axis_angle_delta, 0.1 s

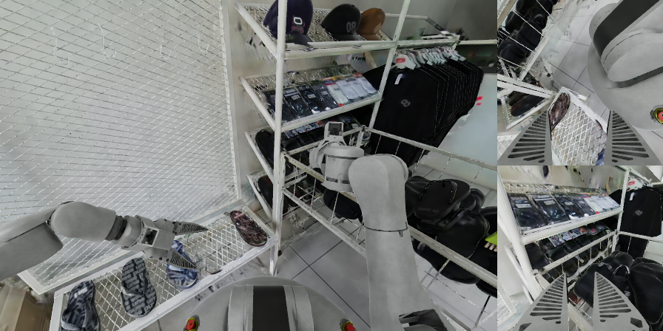R 521 -205 480, 91 -20 -37, -21 -98 0, 47. L 278 218 276, 35 -57 -74, -81 21 -55, 101. Base. Camera -127 24 814, 86 5 -51, 4 -100 -4

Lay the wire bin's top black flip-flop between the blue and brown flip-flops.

right position: 0.0 0.0 0.0; gripper: 4.8
left position: 0.0 0.0 0.0; gripper: 10.2
base: -0.2 0.1 -1.1
